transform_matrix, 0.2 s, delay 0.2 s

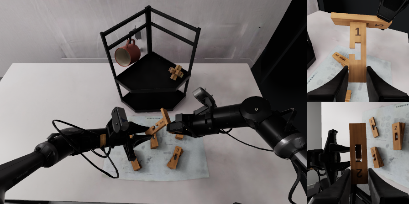R 242 -51 240, 16 77 -62, 12 -64 -76, 24. L 249 35 186, 28 -89 -37, -94 -34 10, 24. Camera 10 2 715, 57 2 -82, 2 -100 -1
right matrix: 0.980 0.121 0.159 0.242 -0.047 -0.636 0.770 -0.051 0.194 -0.762 -0.618 0.240; gripper: 0.024
left matrix: 0.212 -0.936 0.281 0.249 -0.317 -0.338 -0.886 0.035 0.924 0.099 -0.369 0.186; gripper: 0.024

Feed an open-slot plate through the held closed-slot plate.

right matrix: 0.982 0.118 0.151 0.240 -0.043 -0.634 0.772 -0.050 0.186 -0.764 -0.617 0.240; gripper: 0.012
left matrix: 0.205 -0.942 0.265 0.242 -0.310 -0.320 -0.895 0.031 0.928 0.102 -0.358 0.187; gripper: 0.012
